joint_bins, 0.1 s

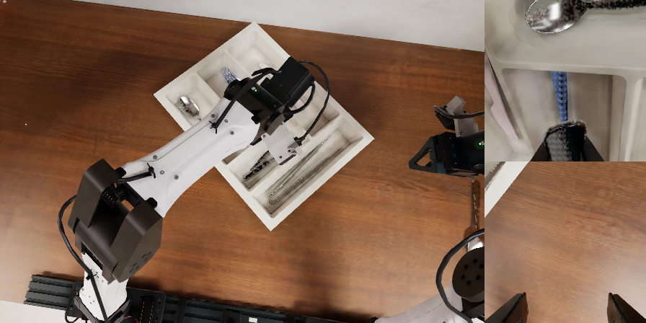R joints -20 121 111 -91 -18 -31, 360 -328 154, -7 35 -94, 13 -93 -35, 45. L joints -35 123 104 -50 -12 103, 431 -4 105, 37 -3 -93, -65 71 -28, 14. Camera 152 6 747, 26 4 -96, 15 -99 0

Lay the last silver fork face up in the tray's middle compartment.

123 131 131 128 133 126 126 130 140 147 113 127 126 0
